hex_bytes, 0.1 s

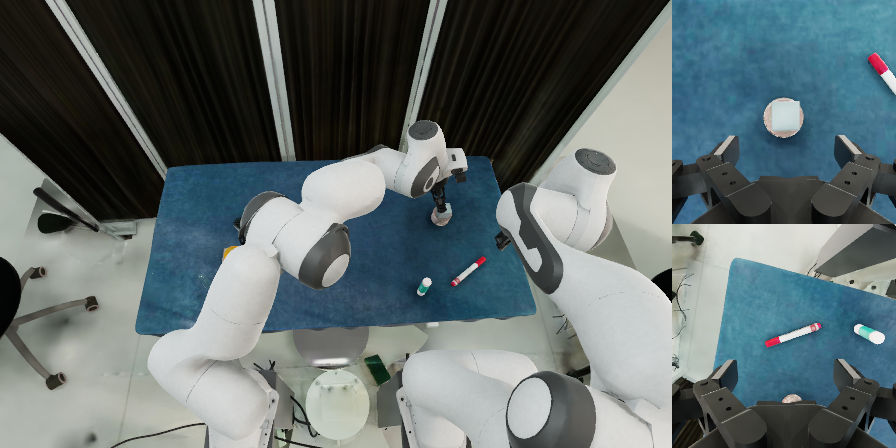R 453 879 420, -1 100 0, -95 0 -32, 85. L 322 1019 634, 34 94 2, 6 0 -100, 85. Camera 1160, 1 88 47, 100 -1 0

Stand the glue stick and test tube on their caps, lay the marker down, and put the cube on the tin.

8008008008008008000048038017FC800800800000
